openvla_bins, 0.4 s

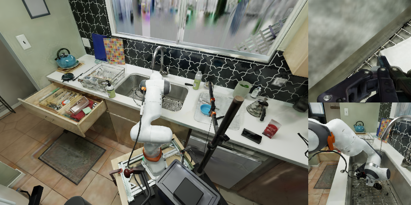R -147 33 1513, -78 59 19, -35 -66 66, 0. Camera 1169, 1 -72 -69

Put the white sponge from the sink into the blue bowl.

128 128 128 129 128 128 0
